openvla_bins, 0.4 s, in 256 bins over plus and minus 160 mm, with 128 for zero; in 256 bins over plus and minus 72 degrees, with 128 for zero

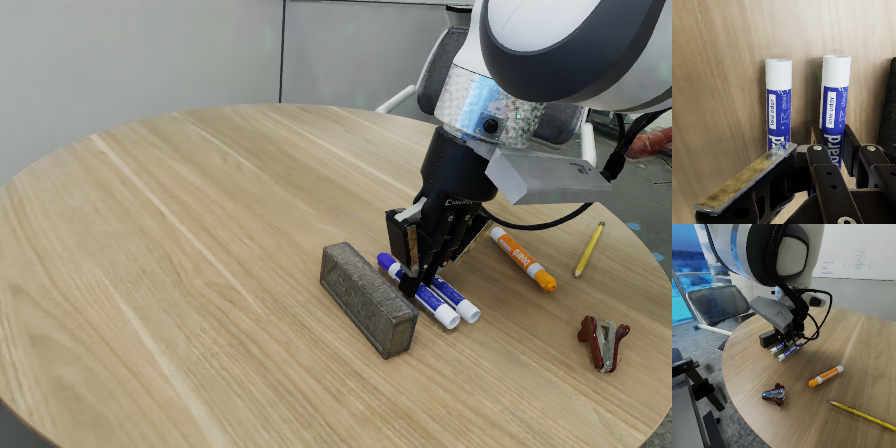R 85 63 492, -26 87 42, -80 5 -60, 17. Camera 323, 11 -85 -52

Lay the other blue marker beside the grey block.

128 129 129 128 128 128 0
